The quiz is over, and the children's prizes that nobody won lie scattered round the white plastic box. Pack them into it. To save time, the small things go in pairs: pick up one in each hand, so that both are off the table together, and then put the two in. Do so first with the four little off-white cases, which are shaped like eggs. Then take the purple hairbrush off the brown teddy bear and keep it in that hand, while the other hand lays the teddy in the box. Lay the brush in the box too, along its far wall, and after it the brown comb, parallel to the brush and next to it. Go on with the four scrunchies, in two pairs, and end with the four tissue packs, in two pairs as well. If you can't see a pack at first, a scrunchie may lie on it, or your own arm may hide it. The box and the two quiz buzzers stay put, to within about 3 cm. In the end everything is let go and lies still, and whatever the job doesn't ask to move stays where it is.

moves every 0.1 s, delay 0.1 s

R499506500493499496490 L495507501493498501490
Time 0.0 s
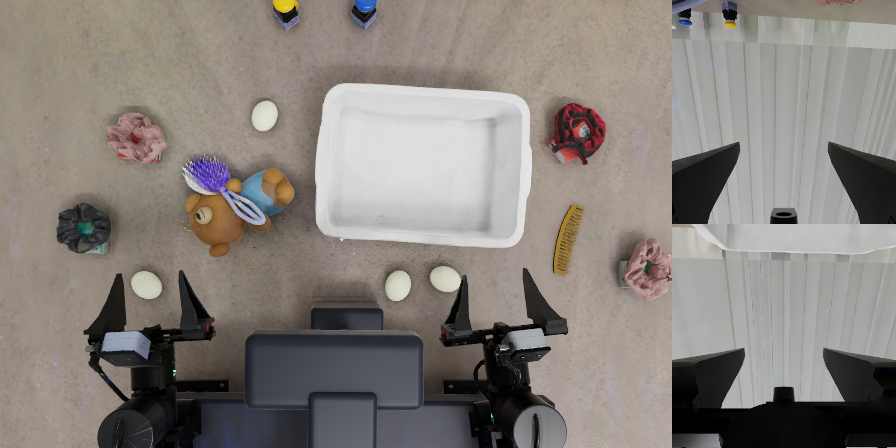C589 R556653231489502599401500488084 L435652231494502600400503494084

R498512500487498492490 L491514501486497502490
R496524499476495486495 L484528500474495501494
R494534497469491481500 L480539499465493501500
R493543494466487479500 L477547494459493498500
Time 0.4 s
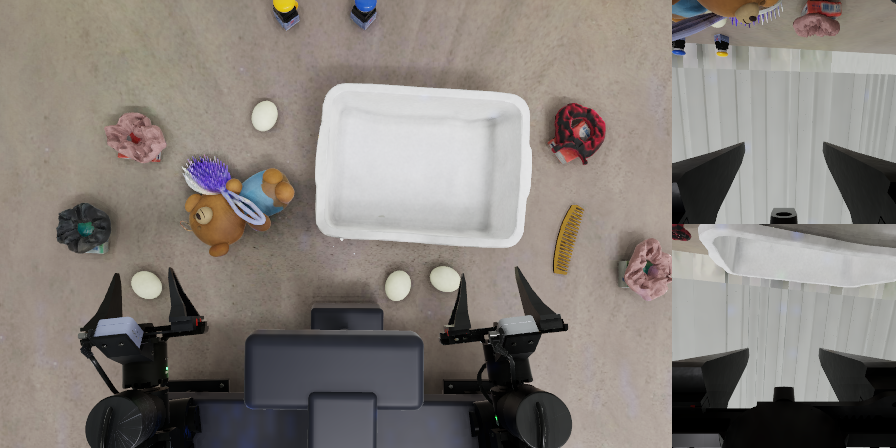C589 R555661230486530594402513482074 L429660230486530594401501486074

R494547491466484479500 L474549490457492496500
R494548488468481480500 L474550486457493492500
R494548487470478482500 L475550484458493490500
R495549488473477486500 L477552482462494488500
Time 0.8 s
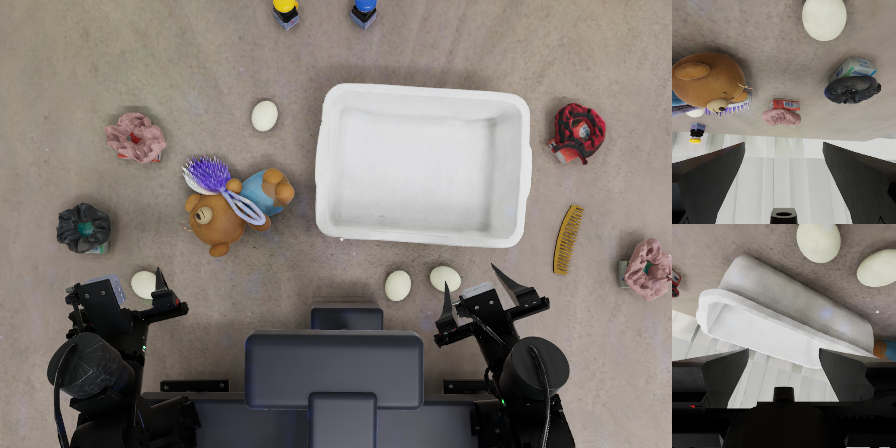C589 R553679226482571568415524453074 L418678225483577561404500473074

R495550490475476488500 L478554482465495487500
R496541494482481492500 L485545486474497489500
R497530499490485496500 L491535492483498492500
R497513503497492499500 L496518497492500496500
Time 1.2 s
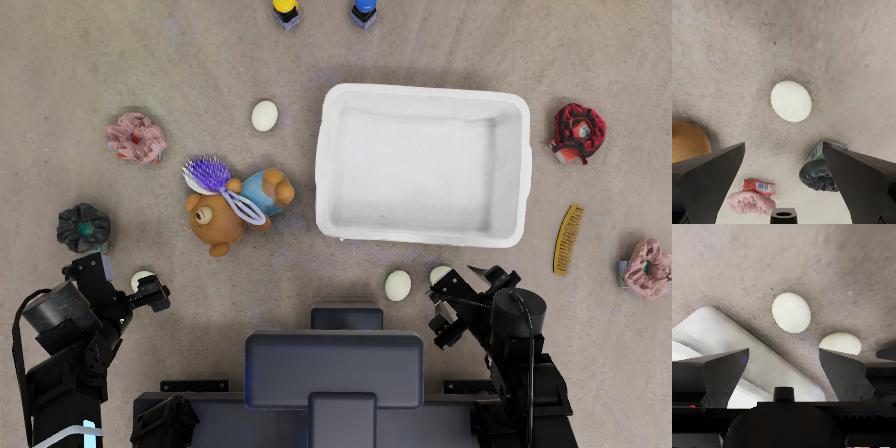C589 R553696222480589541432517429074 L412695219493596528406503466074

R497503503500496501500 L498507500497501499500
R498499502 L499501502
R498500501
R498500500 L501502500
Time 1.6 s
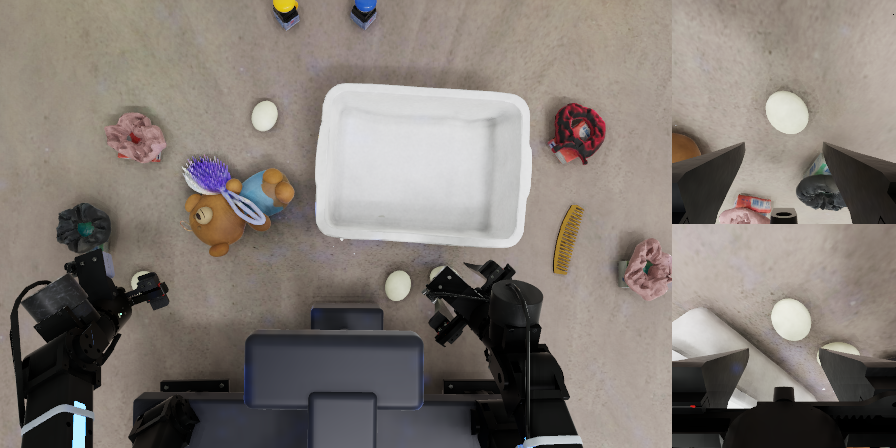C589 R553697223479589540434518427074 L411696219494596526406503466074

R497499500 L501502500
R498499500
hold
hold
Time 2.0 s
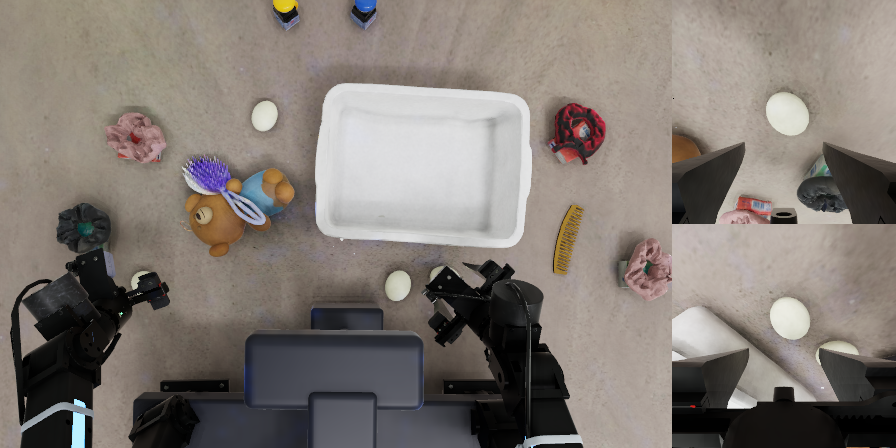C589 R552697223478589540435517426074 L411697219494597525406503466074

hold
hold
R500512500497498499500 L498513499497499498500
R500524501495496499500 L496526498494498496500
R501527502497495499500 L496531499495498497500
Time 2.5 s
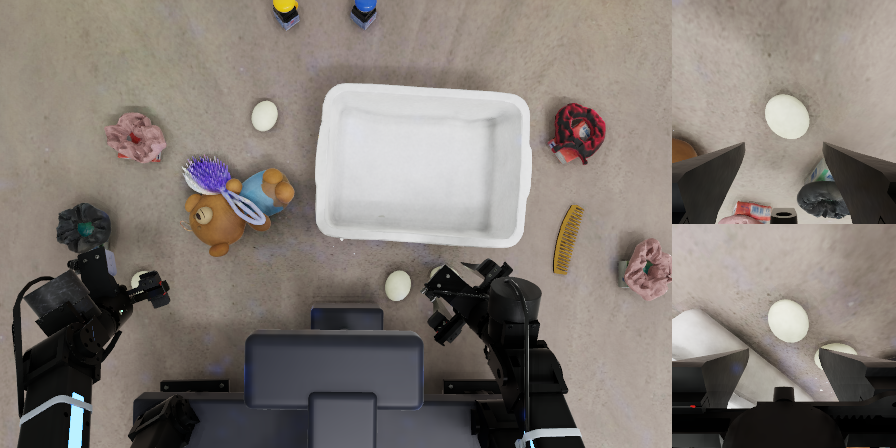C589 R552700223478590537435514425074 L411700219496597522406504466074

R501526504499496499500 L497528501498499498500
R500519504 L498521502
R500513504 L499515503
R500506502 L500507502
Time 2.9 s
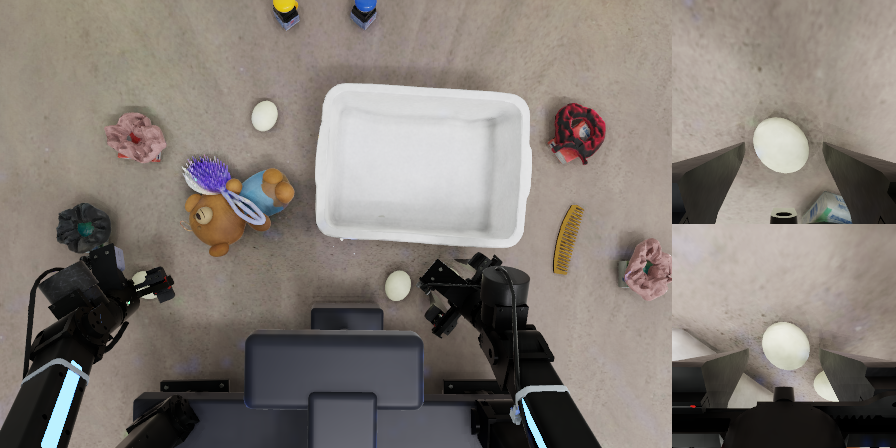C589 R553709224477592533438513422074 L410710219498598518407505464074

R500503500 L501502501
R500502499
R500502498 L502501499
R500502497 L502501499
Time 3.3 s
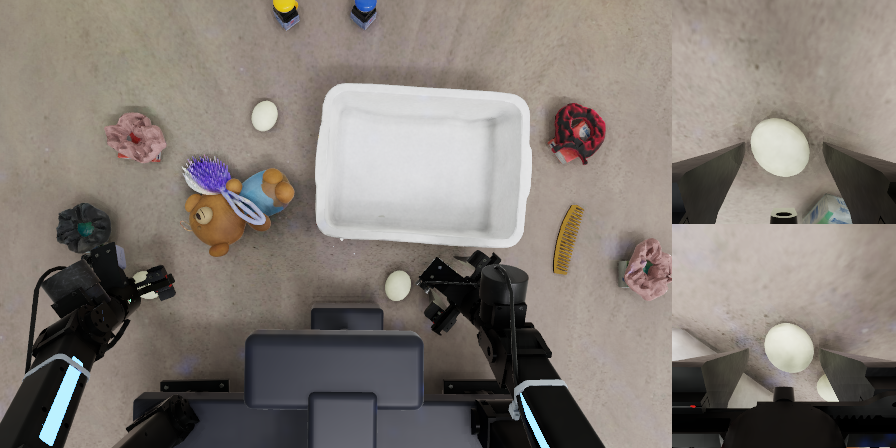C589 R553710225477591534438513422074 L410711219498598519407505465074

R500501497 L502501499
hold
hold
hold
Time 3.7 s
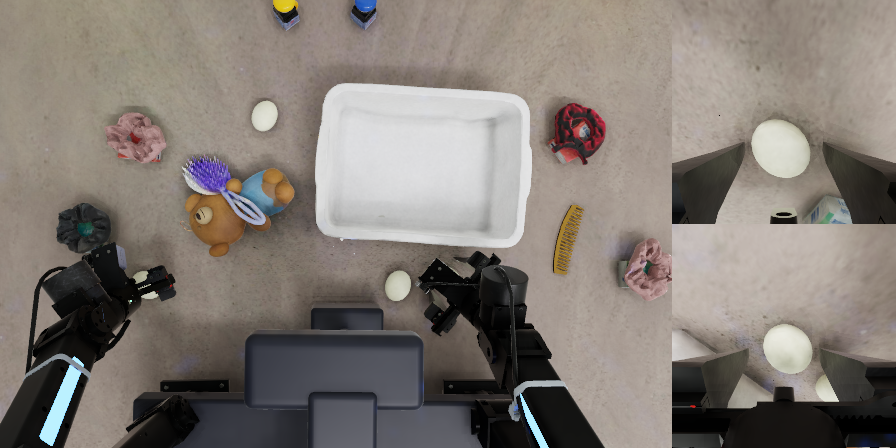C589 R553710224477591534439513422074 L410711219498598519407505465074

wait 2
R500500500500500500460 L500500500500500500460
R500500500500500500460 L500500500500500500460
R500500500500500500460 L500500500500500500460
R500500500500500500471 L500500500500500500468
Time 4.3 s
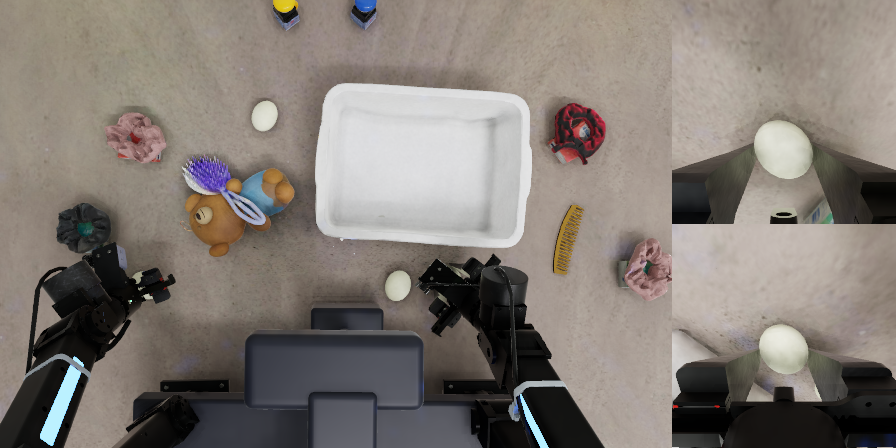C589 R553710224477591534439513422048 L410711219498598519407505465050

R500500500500500500471 L499500500500500500468
R500500500500500500471 L500500500500500500468
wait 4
R500492499 L500492499
R499484499 L499484498
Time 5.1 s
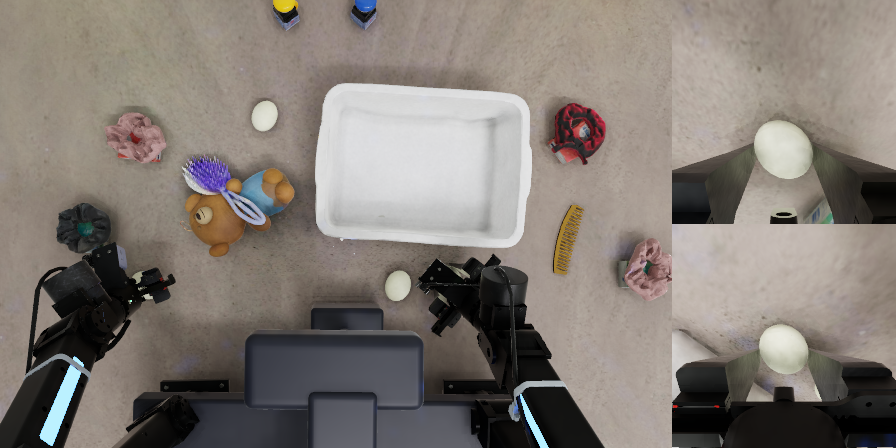C589 R553709223477591533439513422048 L410710219498598519407505465050

R500474499499499500490 L507474503498506500490
R500468499497498499490 L516469506497512499490
R502462500493496498490 L532463515495524498490
R503458500490495497490 L543460520493533497490
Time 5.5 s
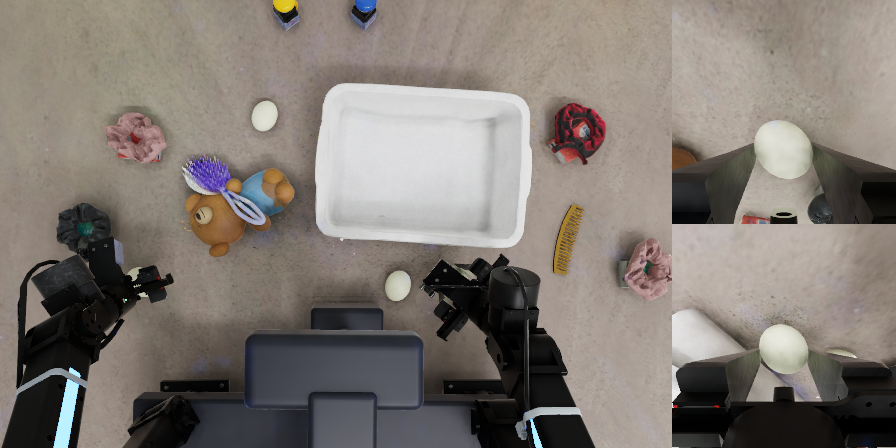C589 R553697225477592531441512420048 L415698224501598518402505479050

R505461502489493496490 L553461525495539497490
R507466503488492496490 L557464525496540497490
R509473507488491495490 L560469527497539498490
R509476510489490496490 L560471528499537498490
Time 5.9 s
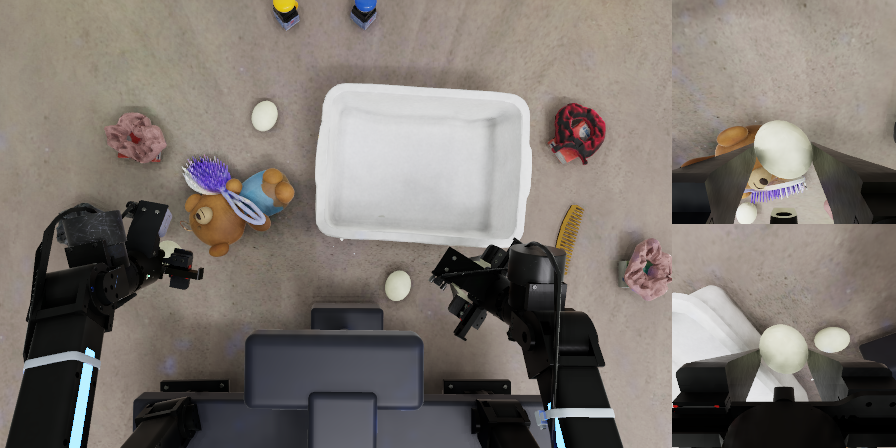C589 R555682228479596517449504414048 L436684237511599511405507529050

R509481514489489496490 L561475528502535498490
R509485517489489496490 L562477529504534498490
R509490519489488497490 L563481530506532499490
R509494520489487498490 L563484530507531499490
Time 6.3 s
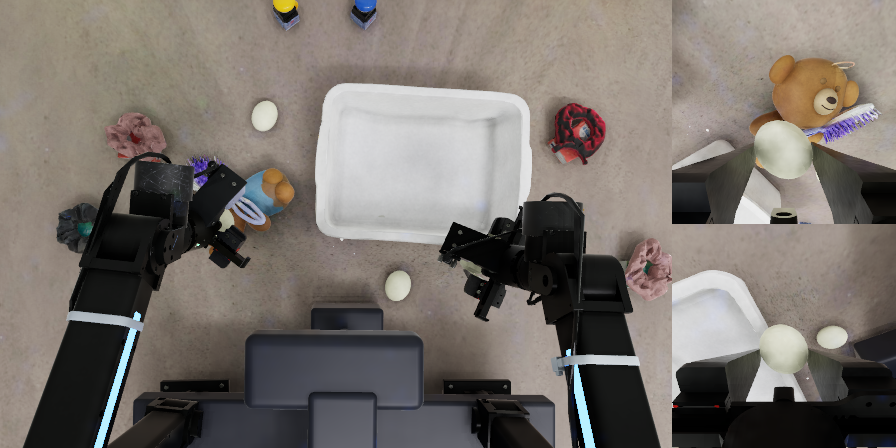C589 R557676237482598502461494408048 L459675251517598511427505568050

R510499521489487498490 L564489531509529499490
R510502521489487498490 L564493532510528500490
R510507521489486499490 L564499535513526501490
R510511521489485500490 L563504538515525501490
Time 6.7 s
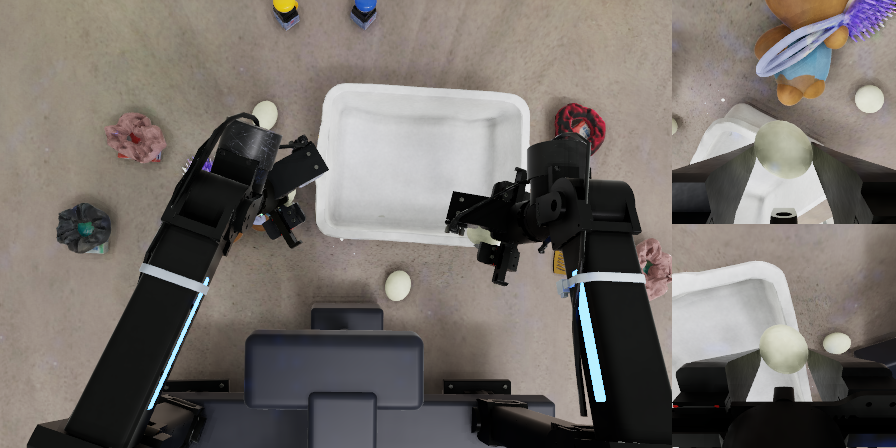C589 R561677248484598487476483404048 L484672264523596516456495590050

R510519519489484500490 L558514541516523504490
R510525518489484501490 L555521543518521505490
R509533512489485501490 L541535543517517509490
R509537507489486501490 L529545543516514511490
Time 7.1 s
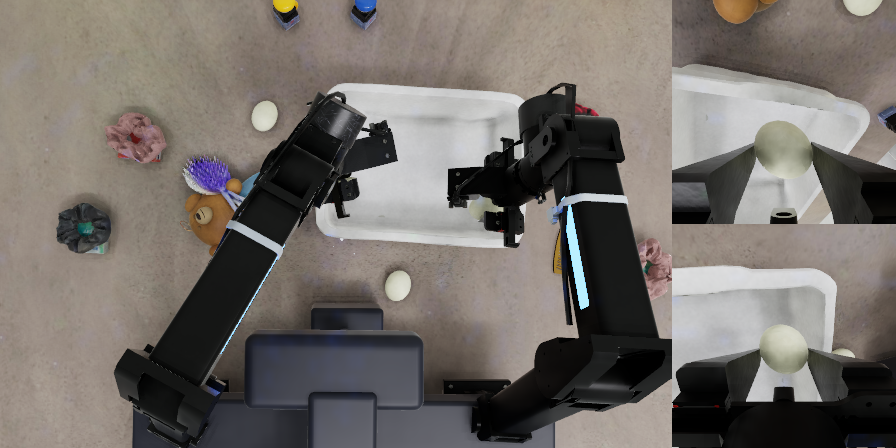C589 R564687257487595473494472404048 L505680280523593529483474595050

R506535501491489501490 L513548537513510513490
R504533497493492501490 L503546531510507513490
R503529494496495501490 L501536523508504509490
R502527492497497500490 L501530518506502506490
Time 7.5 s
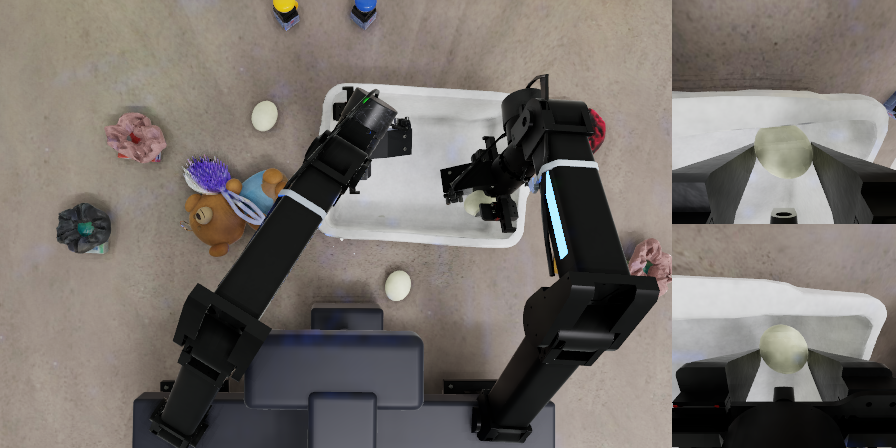C589 R565700258488593465505465406048 L508699291512592538497462592050

R501521491498498500490 L502521513503501503490
R501517491 L502515510
R501510493 L501508506
R501504496 L500504504
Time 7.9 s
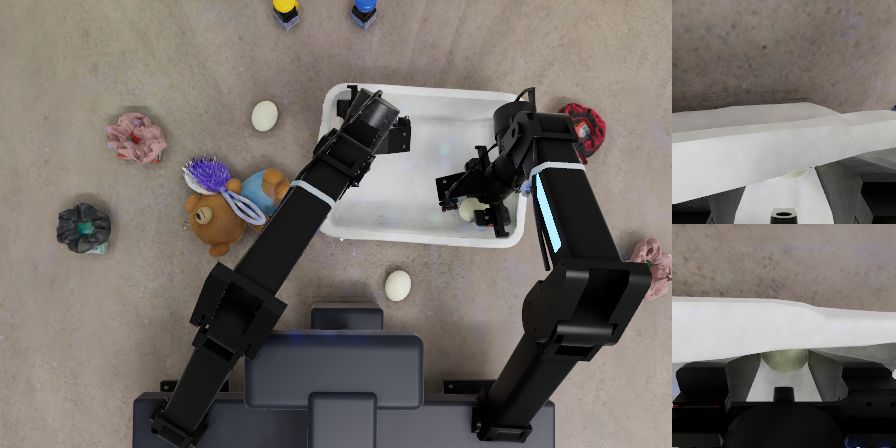C589 R565706255489593464506465407048 L508704294510591540499460592050

R501501497 L500502503
R501500496 L500502502
R501500496 L499502501
R501500496 L499503501
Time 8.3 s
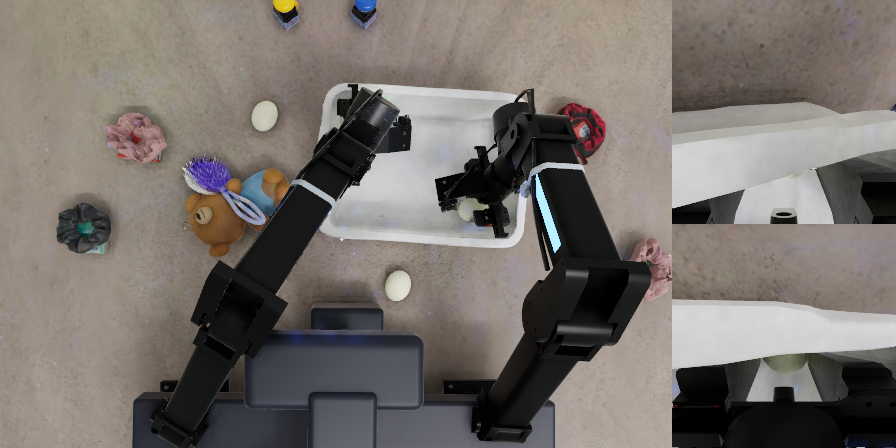C589 R565707256489593465506465406048 L508704295510591540499460591050

R501500496 L499502501
R500500497
hold
hold
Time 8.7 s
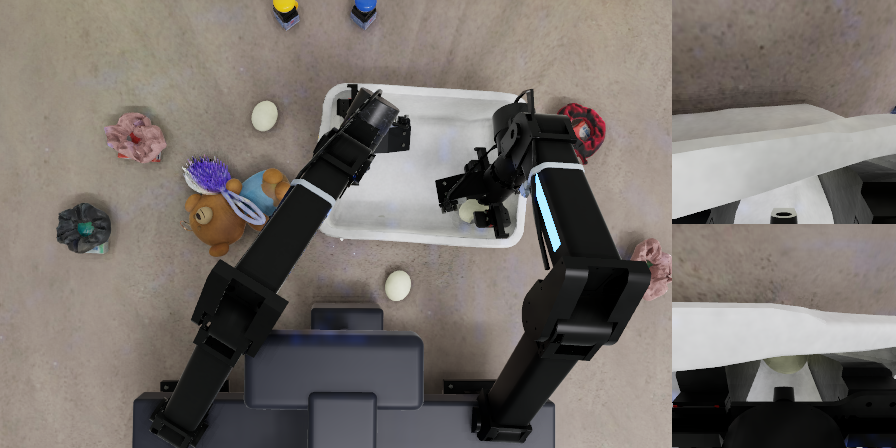C589 R565706255489592463506464407048 L508705295509591540499460591050

hold
hold
hold
R500500500500500500516 L500500500500500500516
R500500500500500500516 L500500500500500500516
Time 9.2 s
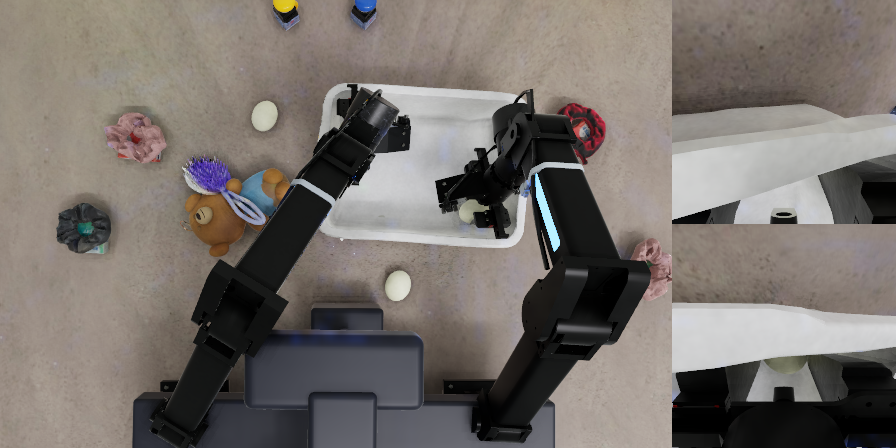C589 R565706255489592463506464407049 L508705295509591540499459591052

R500500500500500500513 L500500500500500500513
hold
hold
hold
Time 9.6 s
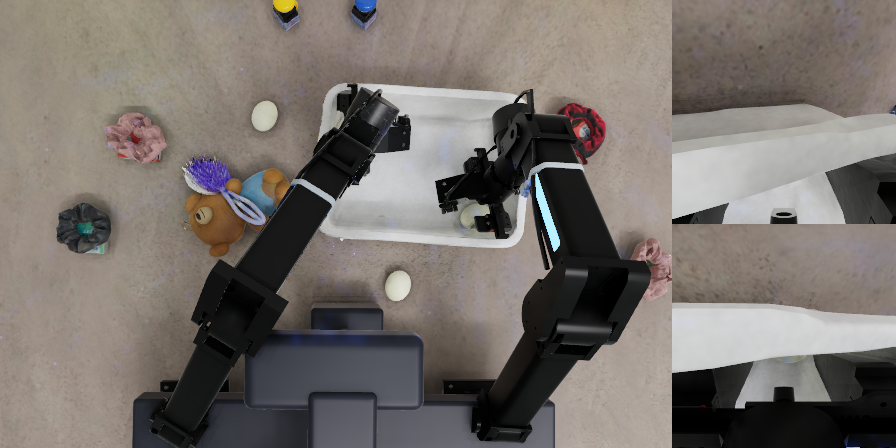C589 R565706255489592463506463407063 L508705295510591541499459591065

hold
R500490504 L499491496
R501481507 L498481492
R497467507501509495500 L497466491496495494500
R494459504501518491500 L498457492493489488500
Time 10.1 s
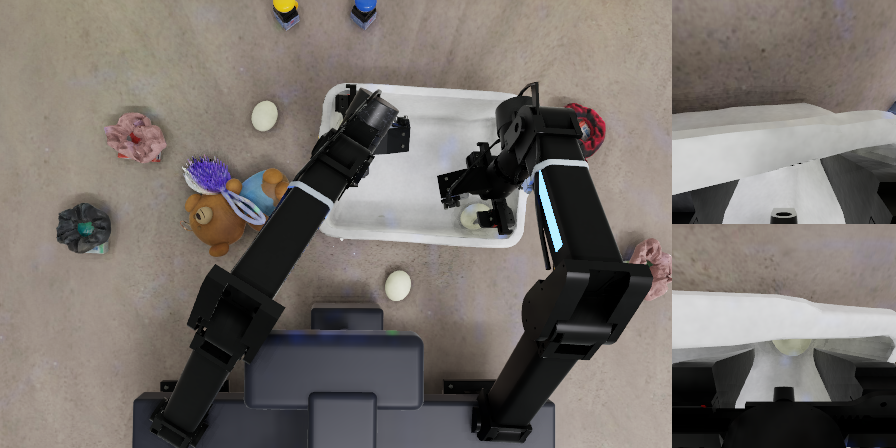C589 R565701257490593464503464407063 L508699293510591540498460592065

R489456500503529486500 L494457493491486485500
R486459495505537484500 L487460494490484486500
R483466487506541484500 L481467496489484488500
R482472483507543485500 L478472497489485489500
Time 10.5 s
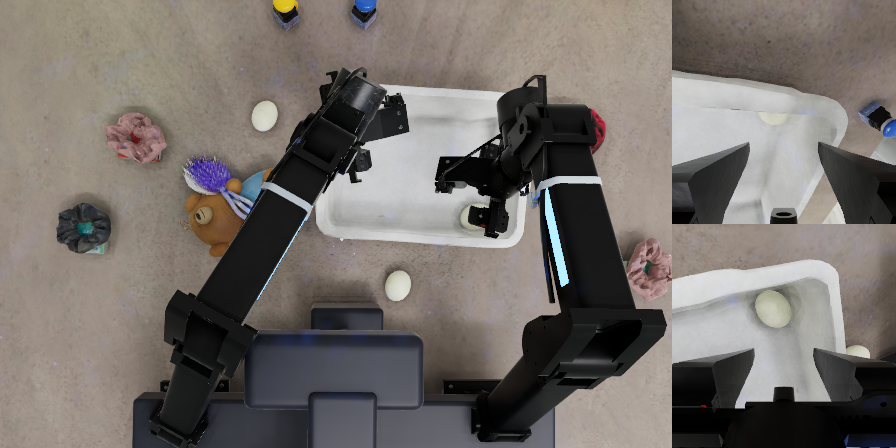C589 R561686256494596472467472410063 L505685293519592535477469592065

R481480480509543487500 L473481498489485491500
R479485478510543488500 L470485499489484492500
R478491476512543491500 L467492501489484493500
R477495475513543493500 L465498502489484493500
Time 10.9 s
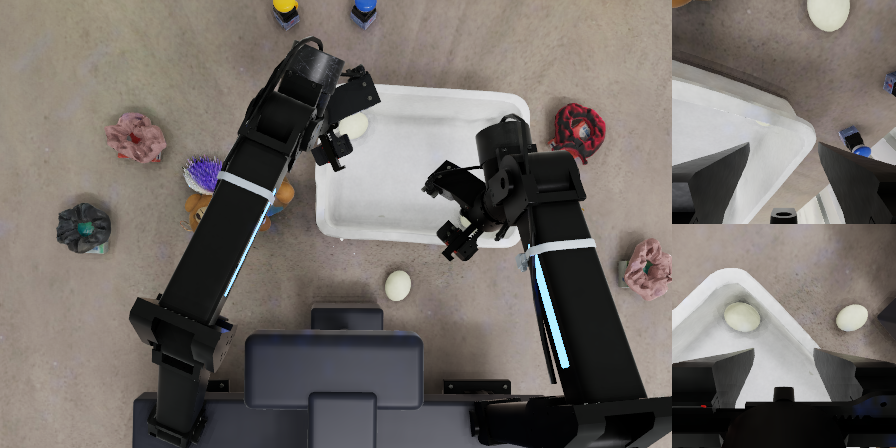C589 R553678245499599483424489436063 L494678294522593528456484588065

R477502475514543497500 L465507503489484494500
R476508476515542500500 L465513503490484495500
R476516477515541504500 L466520504490484497500
R475521479516541506500 L469523504491485497500
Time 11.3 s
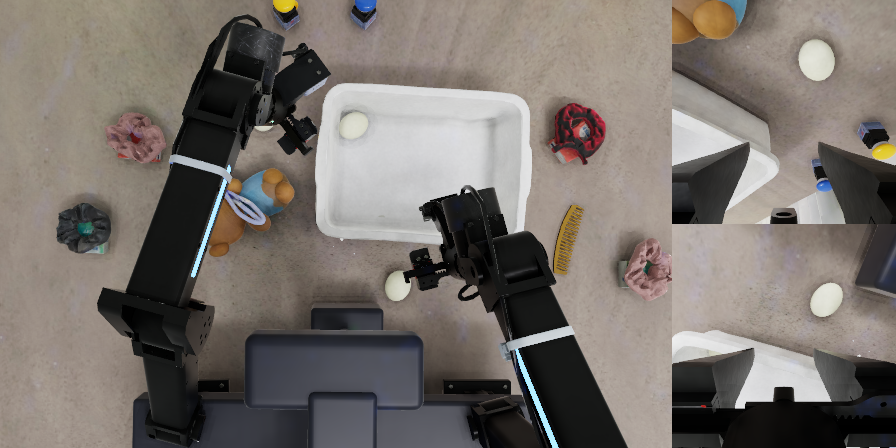C589 R543681230498600500401499486063 L476681296522595522435497576065

R475527482515539509500 L473530504492486497500
R476531486514537511500 L475533506494487497500
R480529493513528510500 L484531507496490497500
R483524499511521508500 L491527505497493498500
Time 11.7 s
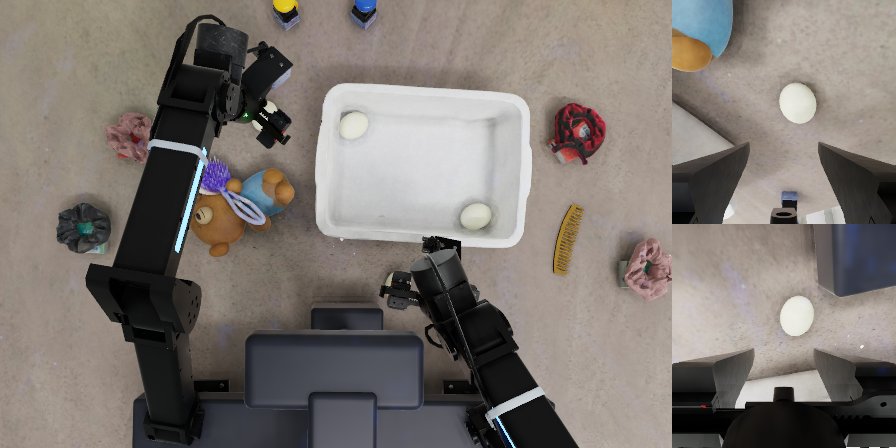C589 R535694219491599514404488526063 L466693298521596518424505564065

R490511507509512505500 L499515503499496498500
R495501510507506503500 L501505501
R499497510506503501500 L502499500
R500498507504502500500 L502498500
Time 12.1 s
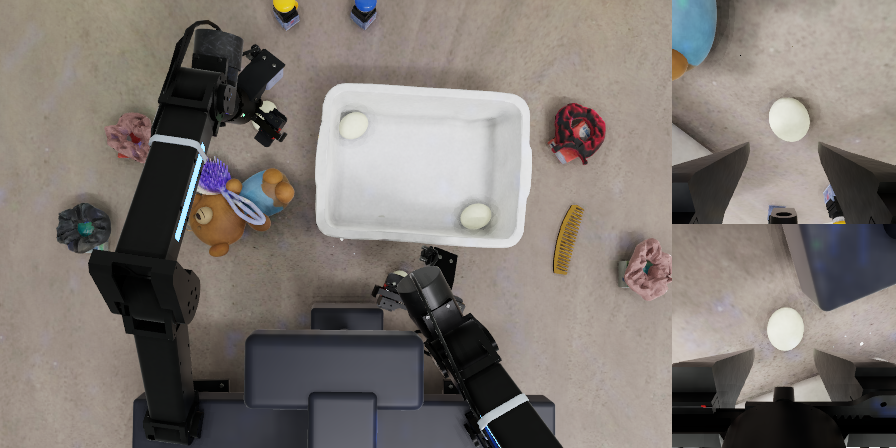C589 R532697219489597519408482534063 L465698299521596517422506562065

R500498506504501499500 L502498500
R500497506504501500500 L502498499
R500498505 L501498499
R501499503
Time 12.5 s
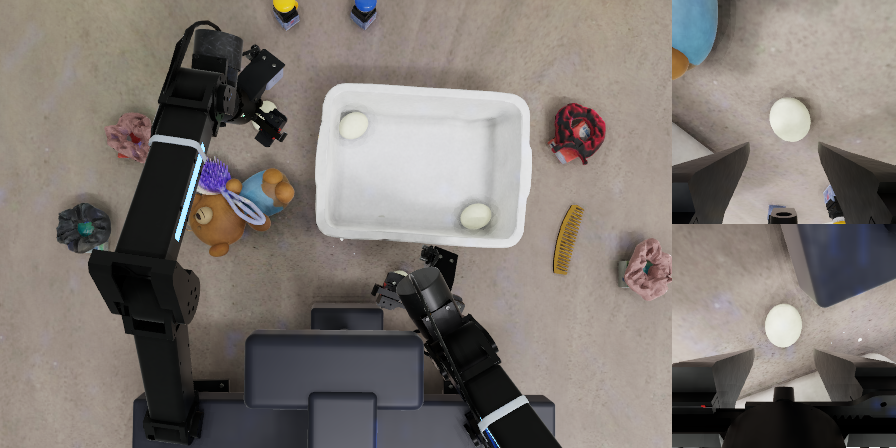C589 R532697220489597522408482534063 L465698299522596517422507562065

hold
hold
hold
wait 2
R496510498501502501511 L499510501499499500508
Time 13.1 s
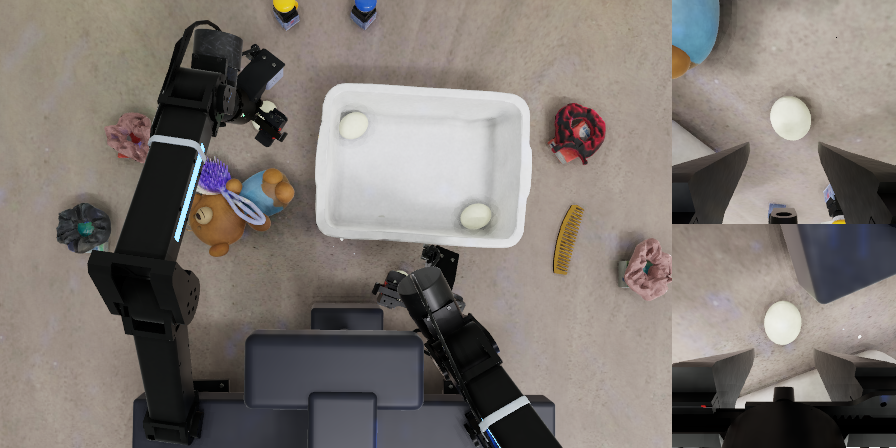C589 R532697220489597523408481535063 L465697299522596517422507562065

R493520496503504502511 L498520503499498500508
R491524498503504502506 L499527504499498500505
R491523503503503502500 L500530503
R493518505 L502524503
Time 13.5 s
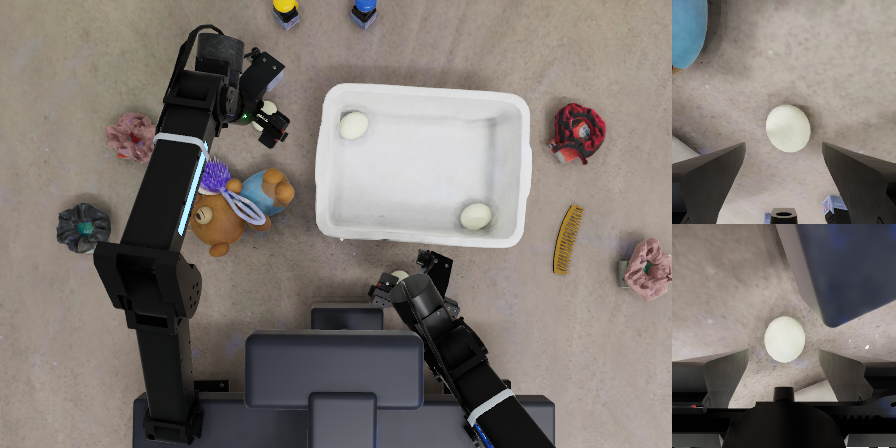C589 R530706219489596525410479538073 L465705299522596517420508560073

R495514505 L503519503
R497507504 L503512502
R498502502 L502507501
L501504501
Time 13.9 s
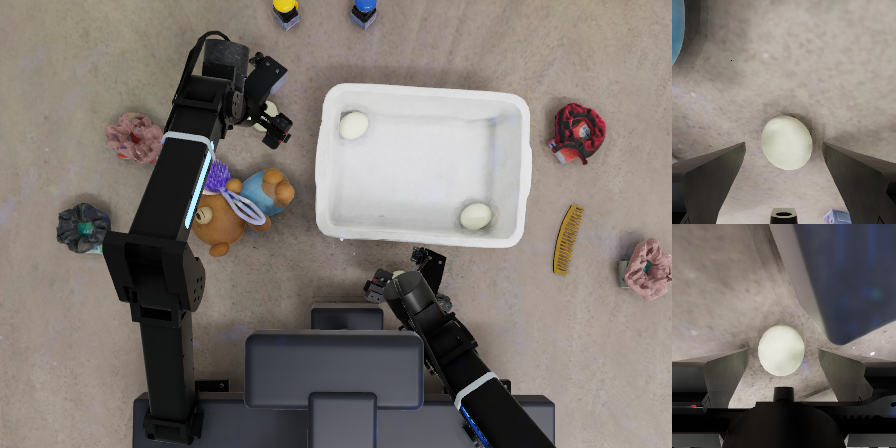C589 R529709220488596526410478538073 L466708300522596517420508560073

L500504500
L500505499
L500505499
L500503500
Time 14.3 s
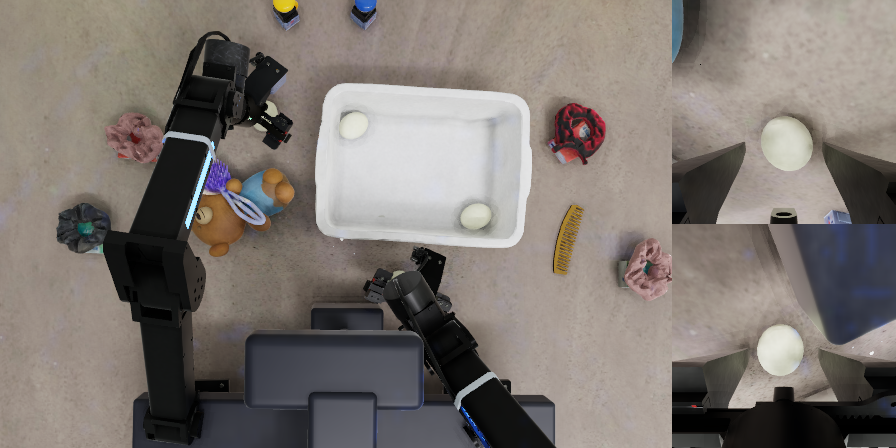C589 R529709220488596526410478538073 L466709300522596517420508560073

hold
hold
hold
hold
R500500499499500499460 L500500500500500500460
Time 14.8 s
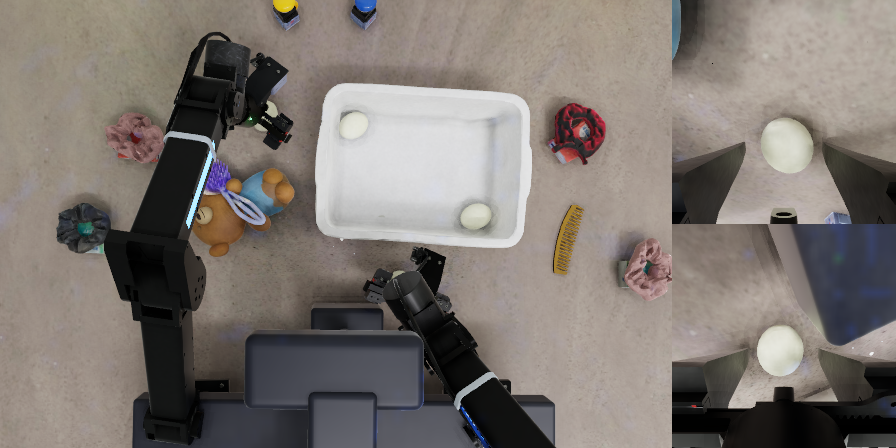C589 R529709220488596526410478538073 L466709300522596517420508560073

R500500499500500499460 L500500500500500500460
R500500500500500500460 L500500500500500500460
R500500501500500500472 L500500500500500500470
R500500501500500500472 L500500500500500500470
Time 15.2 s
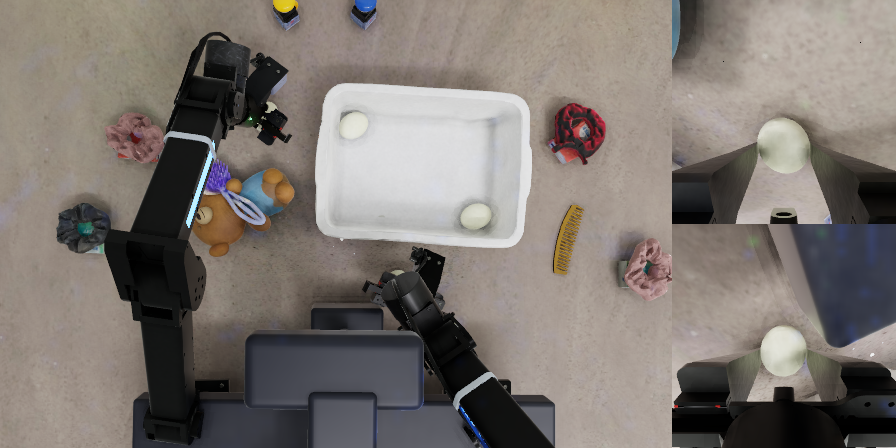C589 R529709220489596526410479538047 L466709300522596517420508560048

R500500500500500500472 L500500500500500500470
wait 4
R501491499 L499491499
R502481499 L498482498
R508469501498504501490 L503466495500503501490
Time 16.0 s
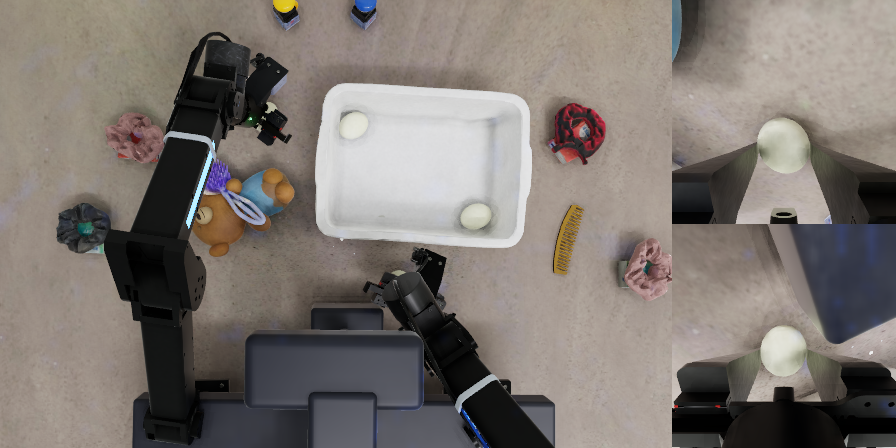C589 R529706220488596527410478539047 L466708299522596516420508560048

R515463502495508501490 L508454495502506501490
R523454507492513498490 L521446489503513502490
R528448511490517495490 L532444483503518503490
R534450521490519491490 L544448478504524504490
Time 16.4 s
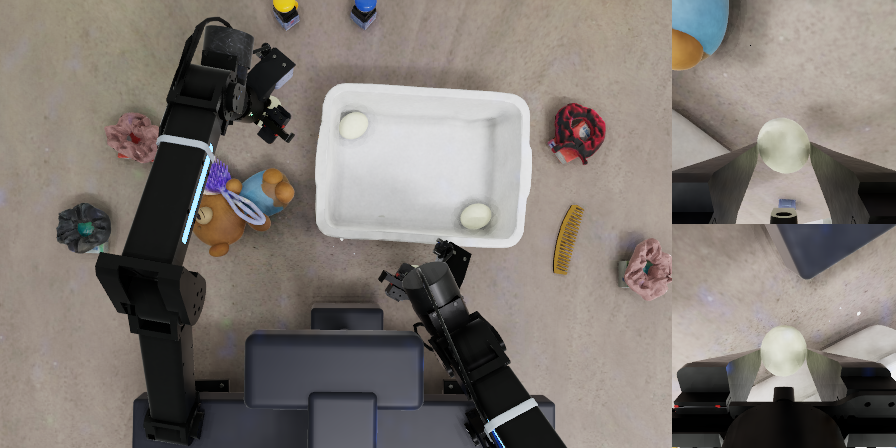C589 R536688226493597523418481553047 L473690297522596517428504570048

R538456527489521488490 L550452475505528505490
R541474538490520486490 L555468472505532507490
R542488546492519485490 L557480470506533508490
R542508550494517484490 L550500472504532509490
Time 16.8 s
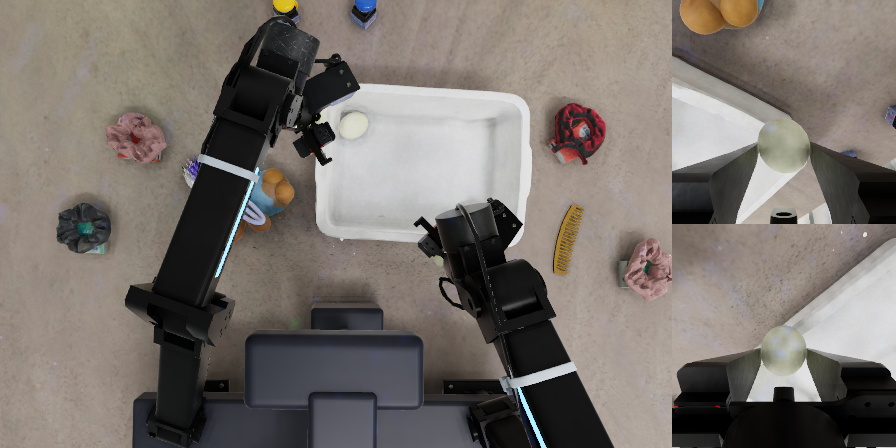C589 R549676243513598512433500574047 L495676289521596516460493592048

R540521551495515485490 L543514476503530510490
R535535545497512487490 L526533482500525510490
R531542539499510488490 L512544487499521511490
R524544528500507491490 L501548495498514509490
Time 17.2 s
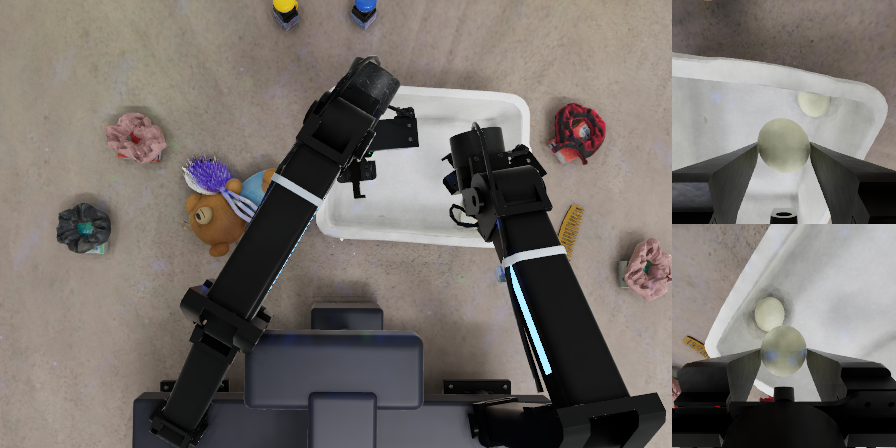C589 R562688261531595505447513583047 L508686281514599510495491599048

R519542521501505494490 L498547500498510507490
R513535511501503496490 L499538502499506504490
R509529506501501497490 L501530502500504502490
R505522501 L502520502
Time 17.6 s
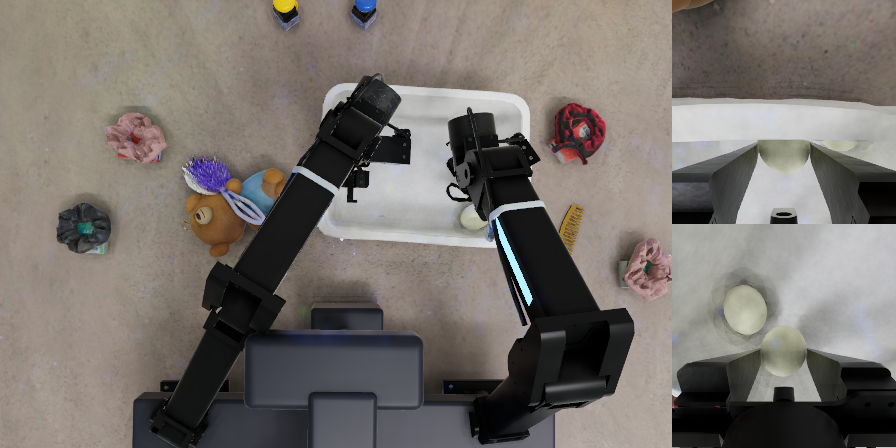C589 R567702267535593504451515586047 L507702281507600506503493600048

R504518498 L502515502
R503510498 L501507502
R503504498 L501502501
R503502498
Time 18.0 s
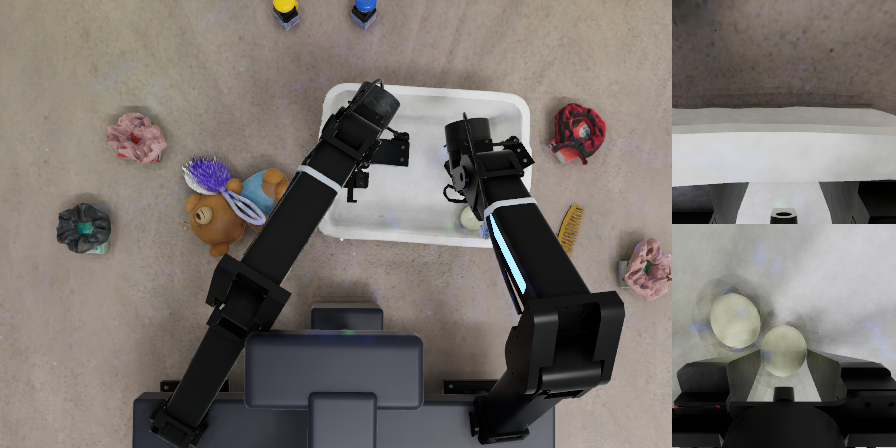C589 R567707267536593505451514586047 L507707281507600507504493600048

R502502497
R502501497
R502501497
R502501497
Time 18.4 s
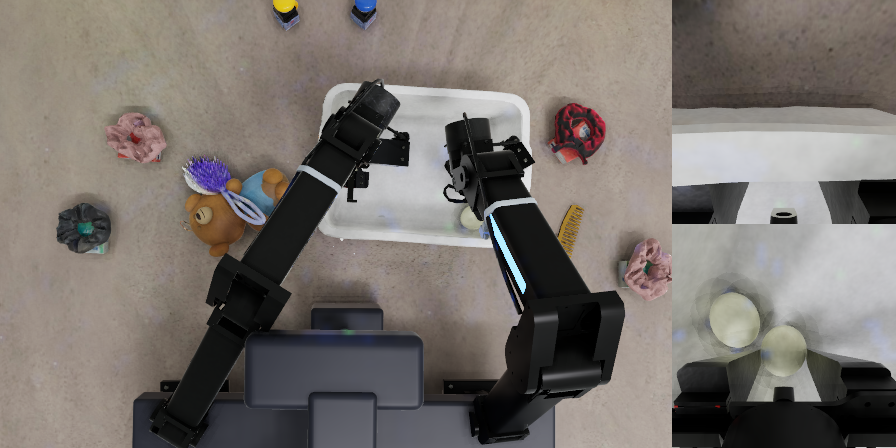C589 R568707267536593505451514586047 L507707281507599507504493600048

R501501498
hold
hold
hold
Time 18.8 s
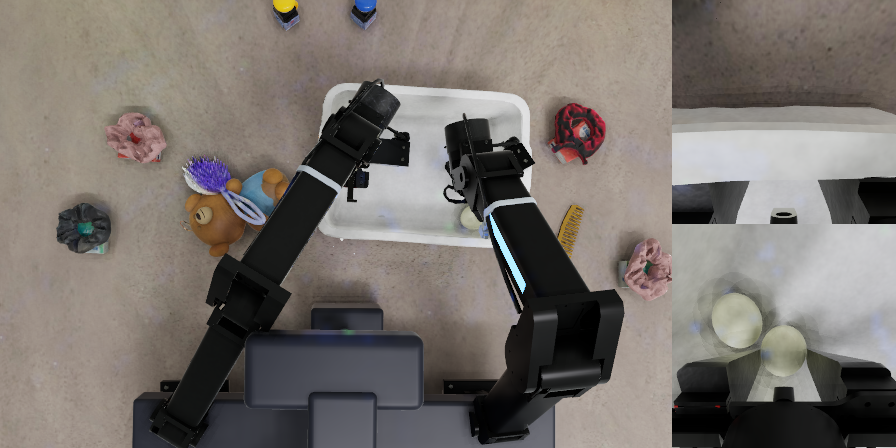C589 R568707267537593504451516586047 L507707281507599507505493600048

hold
R500500500500500500516 L500500499500500500516
R500500500500500500516 L500499500500500500516
R500500500500500500513 L500499500500500500513
hold
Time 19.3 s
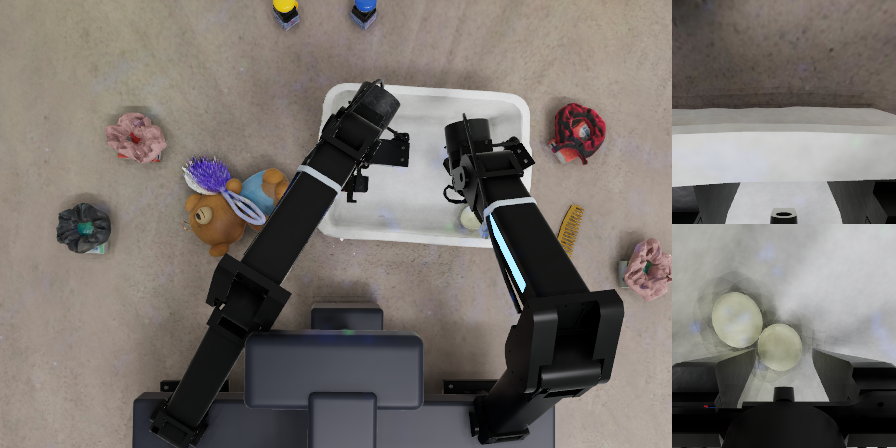C589 R568707267537593504451516586061 L507707281507599507505493600062

hold
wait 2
R498490501 L499490499
R497479502 L499479498
R487467503500496504500 L498462496501498498500
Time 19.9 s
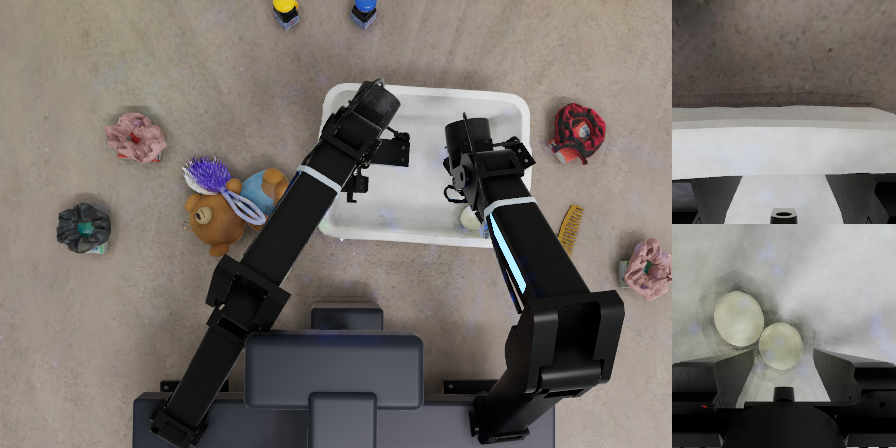C589 R568705267537593504451516586061 L507705281507600506505493600063

R477461503500492507500 L498452494501497496500
R456461501499482514500 L489448489500489495500
R441461499497474518500 L479449486498482494500
R429466498498466522500 L465460484496473494500
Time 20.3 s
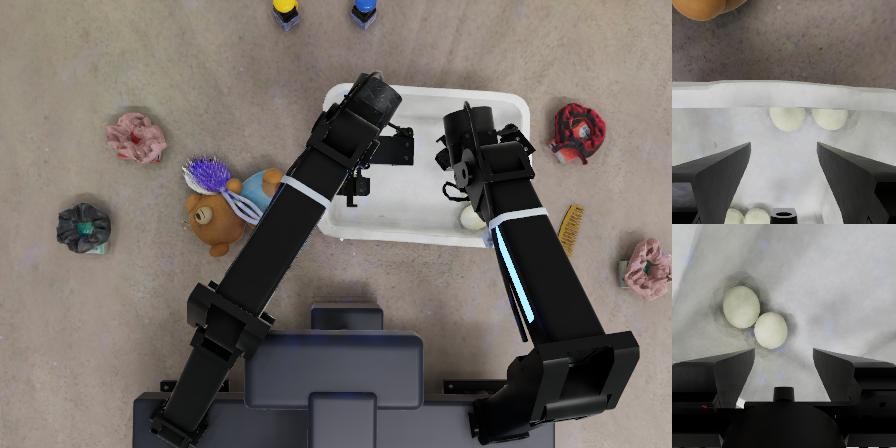C589 R555689268523597509434509575061 L504684276512599509495492600063

R425470496500462523500 L454470485494467494500
R422476495502459523500 L447483485493462495500
R421478496505458523500 L444489485493459495500
R420481496508458522500 L440496485494456495500
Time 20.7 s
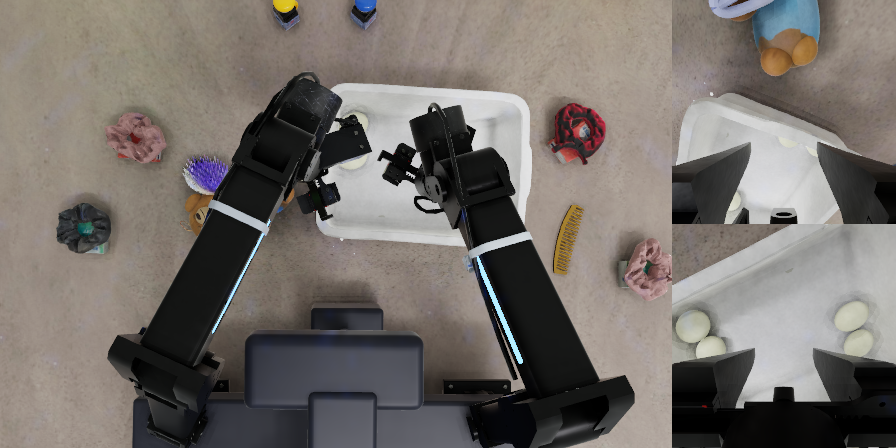C589 R531681265494599512409490540061 L487676269514599506457500590063

R420481497511459522500 L438499484495454495500
R421484496513461521500 L436503484497453495500
R422486496513463520500 L436505484498453495500
R426492495513468517500 L435507484500453495500
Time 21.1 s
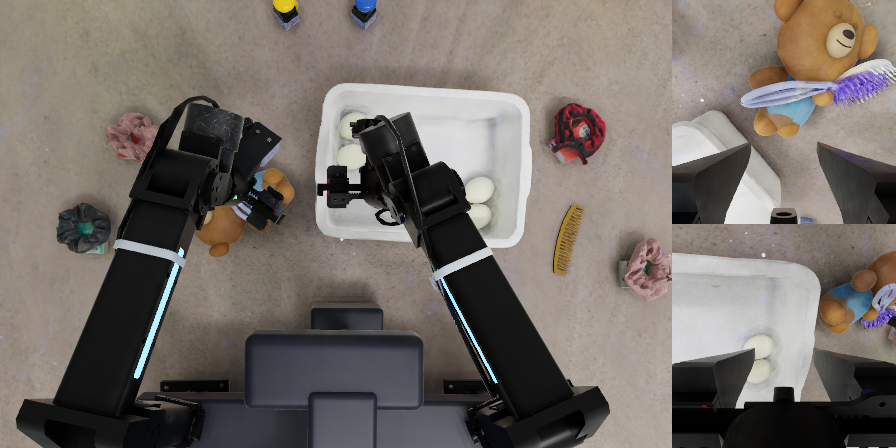C589 R500675262461591511409462485061 L459677259515599507411510545063

R429495493513472516500 L435508484501453495500
R436499493510479513500 L437508484503455495500
R440502494508485510500 L439508485505456496500
R455504495505492507500 L452506489505465497500
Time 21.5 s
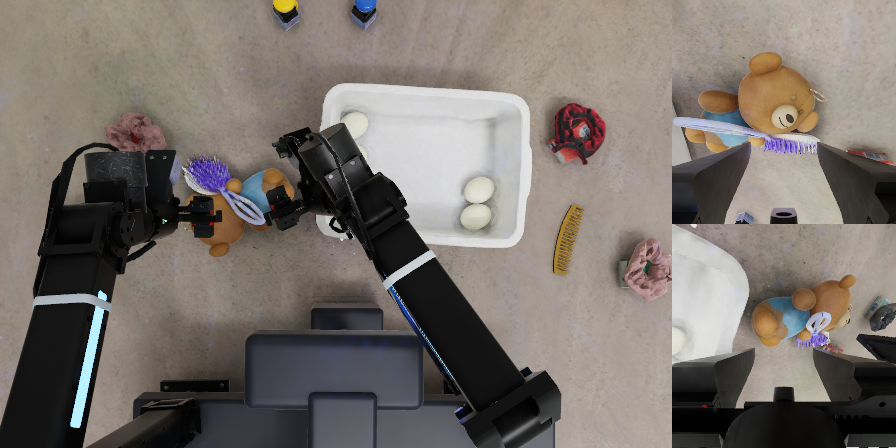C589 R479677258447585507421454459061 L437680250514598515401515495063

R466504496503497505500 L464504494505474498500
R482500500501499504500 L482501499504486499500
R490498502501500503500 L492499502503494500500
R494496502 L498498504
